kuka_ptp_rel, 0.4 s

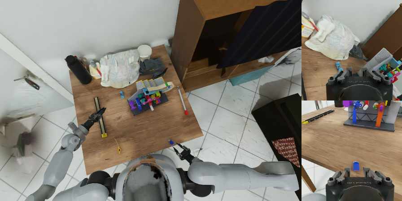R joints -28 -3 -97 131 28 22 32, 187 -192 43, 66 50 -56, 62 -79 2, 33. L joints -66 26 129 -109 -93 12 23, 461 287 173, 76 -59 -25, -33 -70 64, 24. Camera 78 -21 1264, 36 -2 -93, -8 -100 -1

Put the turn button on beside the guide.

R: PTP_REL {A1 -0.16, A2 0.31, A3 -0.22, A4 -0.16, A5 -0.23, A6 0.19, A7 0.34}
R: GRIP(34.6)
